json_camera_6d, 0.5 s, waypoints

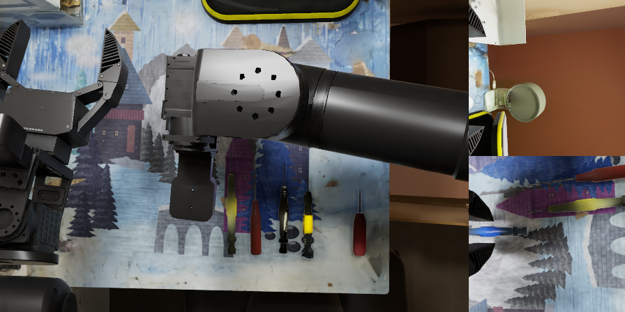R -30 -53 818, 7 -1 100, -99 -8 7, 26. L -183 -154 647, 14 -96 24, 99 12 -10, 94. Camera 853, -9 1 -100
{"right": {"position": [-0.030, -0.053, 0.818], "rotation": [-0.075, 0.997, 0.011, -0.995, -0.076, 0.072], "gripper": 0.026}, "left": {"position": [-0.183, -0.154, 0.647], "rotation": [-0.072, -0.251, -0.965, 0.988, 0.117, -0.104], "gripper": 0.094}}

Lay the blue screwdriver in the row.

{"right": {"position": [-0.028, -0.052, 0.841], "rotation": [-0.072, 0.997, 0.009, -0.994, -0.072, 0.076], "gripper": 0.026}, "left": {"position": [-0.183, -0.154, 0.647], "rotation": [-0.072, -0.251, -0.965, 0.988, 0.117, -0.104], "gripper": 0.094}}
